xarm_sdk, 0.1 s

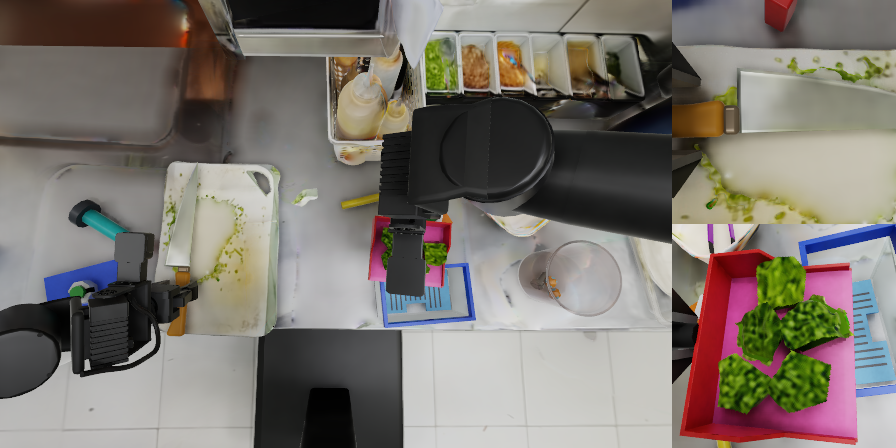R 398 -140 172, 6 -26 -96, 8 96 -26, 18. L 256 301 29, 21 0 -98, -3 -100 0, 49. Camera 293 -6 707, 14 -1 -99, 0 -100 1
right.set_servo_cartesian([398.3, -139.9, 171.7, -165.1, 4.8, 176.4])
right.set_gripper_position(146)
left.set_servo_cartesian([255.7, 301.3, 29.1, -179.8, -11.9, -1.6])
left.set_gripper_position(389)

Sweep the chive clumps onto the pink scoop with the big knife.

right.set_servo_cartesian([404.2, -146.7, 173.7, -165.2, 5.3, 178.0])
right.set_gripper_position(0)
left.set_servo_cartesian([255.4, 301.3, 29.0, -179.8, -11.8, -1.6])
left.set_gripper_position(401)
